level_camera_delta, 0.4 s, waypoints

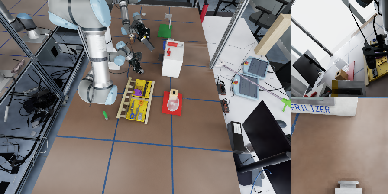R -33 997 990, 50 87 -4, -8 0 -100, 42. L 15 784 1136, 29 21 -93, -71 71 -6, 43. Camera 1014, 1 82 57, 100 -1 0

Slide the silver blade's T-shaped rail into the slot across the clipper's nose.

R502440506506504499460 L500500500500500500460
